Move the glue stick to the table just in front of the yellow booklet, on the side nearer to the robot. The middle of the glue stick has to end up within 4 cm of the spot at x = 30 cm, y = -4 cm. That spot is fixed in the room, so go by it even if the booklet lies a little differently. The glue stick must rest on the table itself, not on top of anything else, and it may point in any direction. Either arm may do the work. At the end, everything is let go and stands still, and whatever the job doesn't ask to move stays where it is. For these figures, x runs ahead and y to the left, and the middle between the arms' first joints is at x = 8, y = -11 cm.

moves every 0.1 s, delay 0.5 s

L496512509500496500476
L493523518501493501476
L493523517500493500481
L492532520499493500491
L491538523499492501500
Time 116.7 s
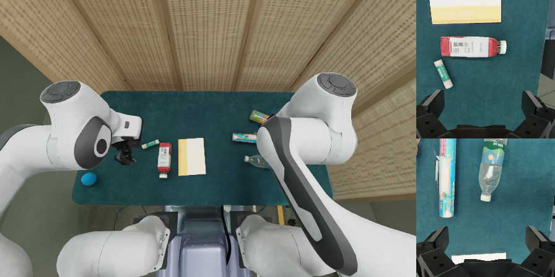C569 R562646300499600503501503400085e564563180 L437651294502600496503496400085e439563179

L490542527499491501500
L489546529499491501500
L488547529499491501500
L488547530499491501500
L488547531499490501500
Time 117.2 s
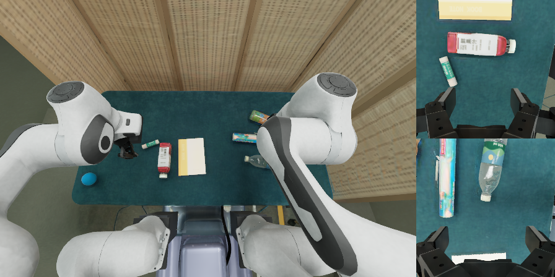C569 R562646300499600503501503400085e564563180 L434657300502600499510498400061e440560186

L488546532499490501500
L488546533499491501500
L488547531499491501500
L489547529499491501500
L491544525499492501500
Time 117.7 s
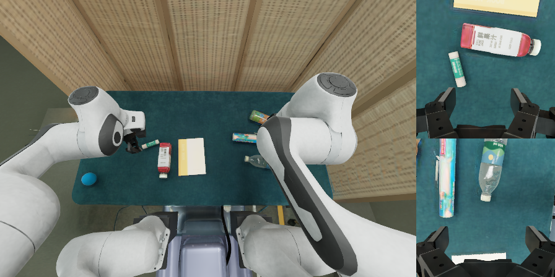C569 R562646300499600503501503400085e564563180 L430672309501600500520499402061e439556203

L492538521499493500500
L494532516499494500500
L495527512500494500500
L497523509500494501500
L498520507500494500500
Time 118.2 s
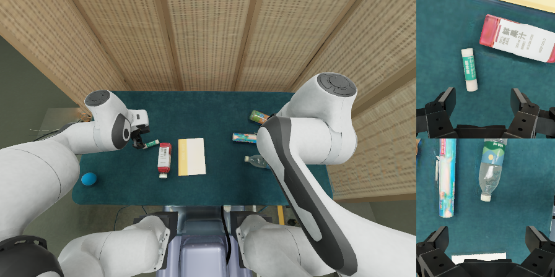C569 R562646300499600503501503400085e564563180 L426687318501600500529500404061e438556222

L499517506500495500500
L499515506500496500500
L499515505500496500500
L499515505500496500500
L499514505500496500500
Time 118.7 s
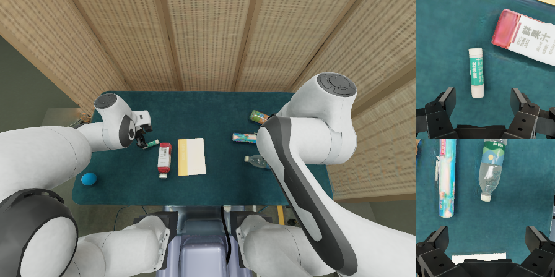C569 R562646300499600503501503400085e564563180 L425696322501600500535500406061e436558233

L499511504500497500500
L499508504
L499506504
L499505503
L499505503
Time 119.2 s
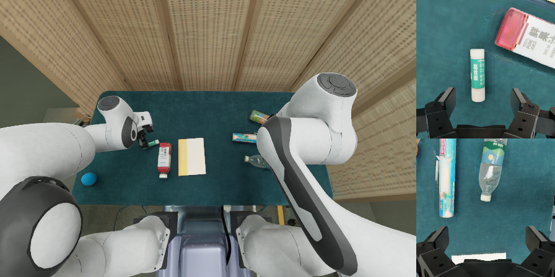C569 R562646300499600503501503400085e564563180 L425699322500600500537500407061e436558236

L499505502
L500504502
L500502501
hold
hold
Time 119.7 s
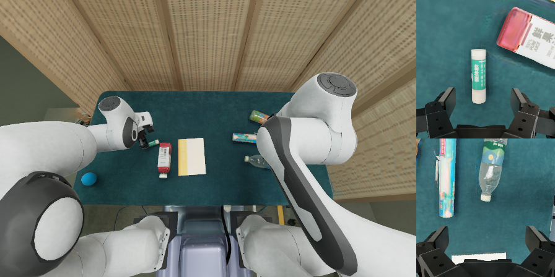C569 R562646300499600503501503400085e564563180 L425700323500600500538500408061e436559238

hold
hold
L501510500
L500520501
L500531501
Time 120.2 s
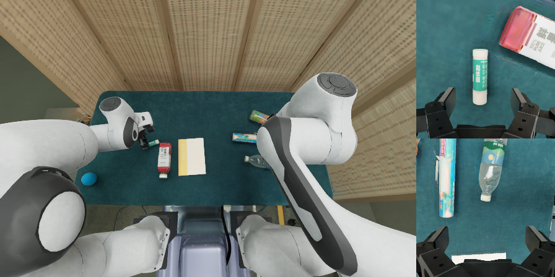C569 R562646300499600503501503400085e564563180 L424702323500600500539500408061e435560240

L500537501
L500530501
L500527502
L499522503
L499519504
L500516504
L500514503
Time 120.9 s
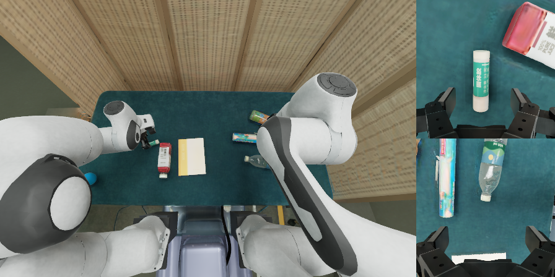C569 R562646300499600503501503400085e564563180 L424710323500600500540500408061e435562246

L500513503
L500512503
L500512502
L500509502
L500508502
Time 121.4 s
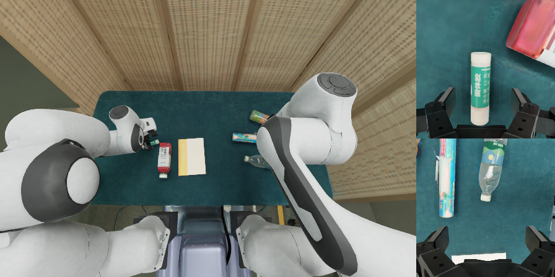C569 R562646300499600503501503400085e564563180 L424717324500600500540500408061e434565253

L500507502
L500505502
L500504502
L500502501
hold
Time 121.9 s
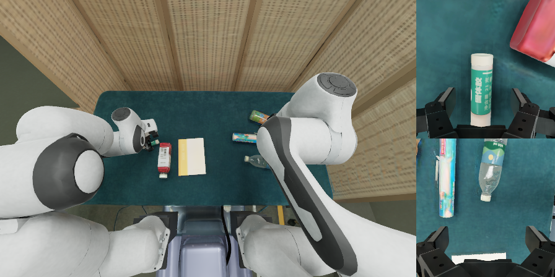C569 R562646300499600503501503400085e564563180 L424720324500600500541500409061e434567256

L500501501500502500460
L500501501500502500460
L500501501500502500460
L501501500500502500460
L501500500500501500464
